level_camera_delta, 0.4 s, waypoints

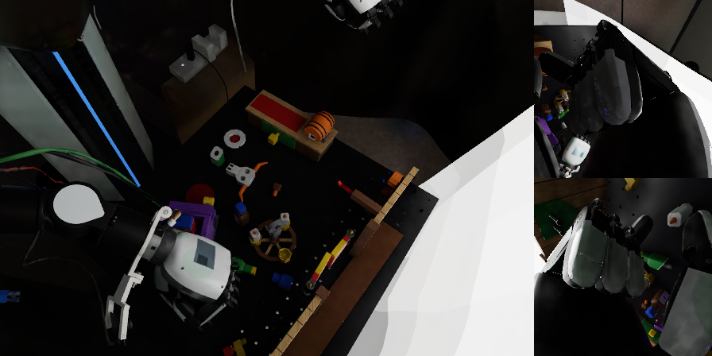R -111 604 99, 1 100 0, -98 1 19, 33, tips 38 101 70, 40 43 76, 24 75 5, 40 72 -8, 55 71 -20. L 136 428 547, -18 98 10, 73 20 -65, 0, tips 20 -84 76, 18 -57 77, 14 -73 18, 31 -74 7, 48 -74 -3. Camera 665, 0 88 48, 100 0 0

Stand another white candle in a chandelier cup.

R500536498499499501496t500500500i500500500 L500500500t500500500m500500500
